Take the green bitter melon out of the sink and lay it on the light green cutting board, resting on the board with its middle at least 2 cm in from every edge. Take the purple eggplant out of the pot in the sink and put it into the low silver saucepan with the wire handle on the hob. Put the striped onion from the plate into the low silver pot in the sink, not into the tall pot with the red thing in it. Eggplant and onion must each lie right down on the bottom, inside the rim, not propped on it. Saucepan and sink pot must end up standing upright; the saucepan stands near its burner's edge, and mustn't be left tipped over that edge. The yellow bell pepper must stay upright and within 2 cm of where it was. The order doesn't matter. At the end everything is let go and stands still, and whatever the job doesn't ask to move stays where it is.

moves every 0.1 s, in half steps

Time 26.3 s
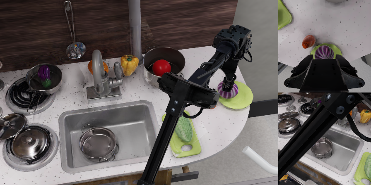C551 R560702420500600502471502404046

R504512498
R503514497
R503510497
R501512496
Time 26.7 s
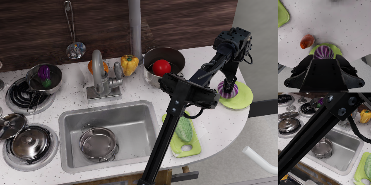C551 R561704420501600502471502404046

R500518497
R500516497
R501514496
R500514497
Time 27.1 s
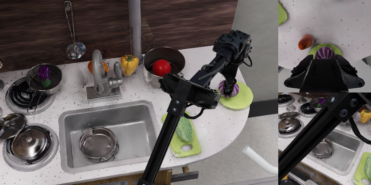C551 R561706421501600502471503404046

R501516496
R498516496
R498518496
R498520493
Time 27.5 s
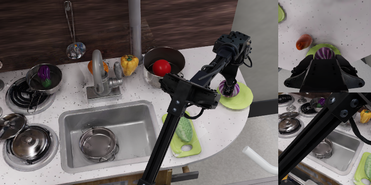C551 R562707421502600504471504405046

R497524495
R500500500500500500500
R500500500
R498506499
R497506497
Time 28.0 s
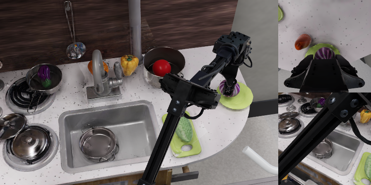C551 R562707421502600505471505405046

R498506496499500502460
R498508496499500502460
R497506497499500502460
R498504499499500502460
